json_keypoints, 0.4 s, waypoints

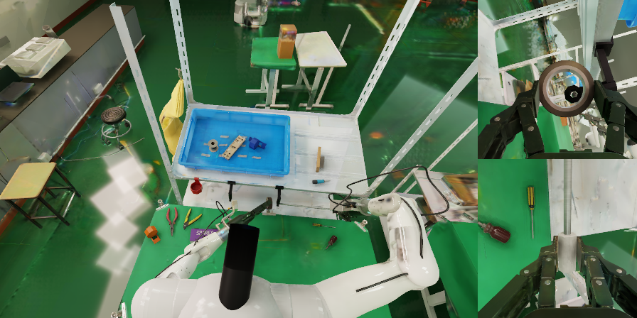R 485 -487 223, 43 9 -90, 90 -6 43, 20. L 509 -148 206, 62 -78 5, -22 -11 97, 60. Camera -117 1 1281, 65 1 -76, 4 -100 3
{"right": {"points": [433.6, -497.7, 330.9, 467.2, -485.9, 214.6, 503.2, -488.2, 231.6]}, "left": {"points": [434.6, -54.4, 199.9, 500.5, -152.6, 244.5, 517.7, -143.9, 167.1]}}

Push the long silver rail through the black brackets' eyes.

{"right": {"points": [449.1, -413.7, 330.7, 483.0, -400.4, 215.9, 501.6, -401.7, 223.0]}, "left": {"points": [433.8, -55.2, 200.8, 503.6, -151.5, 226.0, 512.2, -147.2, 187.9]}}
